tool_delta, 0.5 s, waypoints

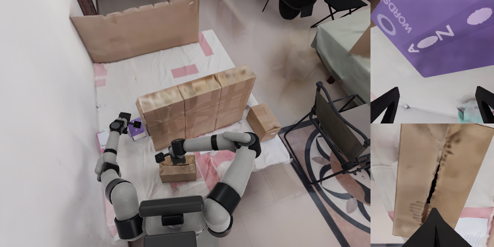R -69 1038 424, -5 100 -2, -28 1 96, 0. L -423 1139 726, -14 90 42, -16 40 -90, 86. Camera 1228, -2 84 54, 100 2 0

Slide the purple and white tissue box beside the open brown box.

R500500500 L511512530501501501501
